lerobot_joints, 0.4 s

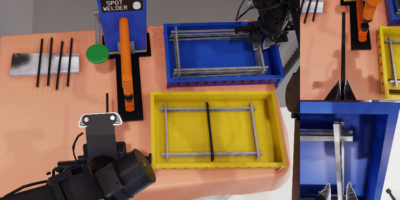R joints -4 147 140 -80 -2 -2, 499 -339 60, -1 1 -100, -4 -100 -1, 17. L joints -67 82 56 -40 -42 -57, 230 62 161, 70 -1 -71, -1 -100 0, 5. Camera 1 -3 868, 41 -4 -91, -8 -100 1
{"right_j1.pos": -3.6, "right_j2.pos": 147.4, "right_j3.pos": 140.2, "right_j4.pos": -80.1, "right_j5.pos": -1.9, "right_j6.pos": -2.2, "right_grip.pos": 21, "left_j1.pos": -66.5, "left_j2.pos": 82.4, "left_j3.pos": 56.4, "left_j4.pos": -39.7, "left_j5.pos": -42.5, "left_j6.pos": -56.9, "left_grip.pos": 6}

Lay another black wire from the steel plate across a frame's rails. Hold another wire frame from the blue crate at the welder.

{"right_j1.pos": -3.7, "right_j2.pos": 147.1, "right_j3.pos": 139.2, "right_j4.pos": -79.2, "right_j5.pos": -1.8, "right_j6.pos": -1.9, "right_grip.pos": 19, "left_j1.pos": -66.5, "left_j2.pos": 82.4, "left_j3.pos": 56.4, "left_j4.pos": -39.7, "left_j5.pos": -42.5, "left_j6.pos": -56.9, "left_grip.pos": 0}
